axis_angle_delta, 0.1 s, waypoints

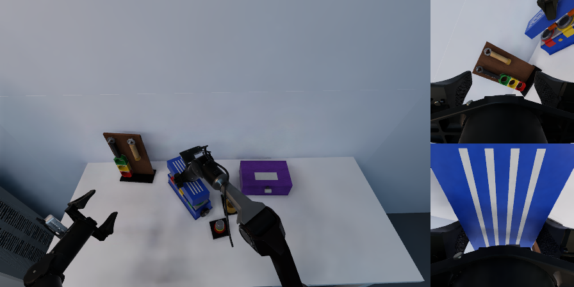R 441 50 151, 34 34 -88, -52 85 13, 76. L 267 294 277, 95 -25 -19, -29 -44 -85, 97. Camera -60 -53 916, 67 -2 -74, -3 -100 0

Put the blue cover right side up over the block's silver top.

right position: 0.6 0.2 -4.1; rotation: -0.62 -0.60 0.50 9.2; gripper: 6.0
left position: 0.0 0.0 -0.2; rotation: -0.58 0.57 -0.59 0.6; gripper: 9.8
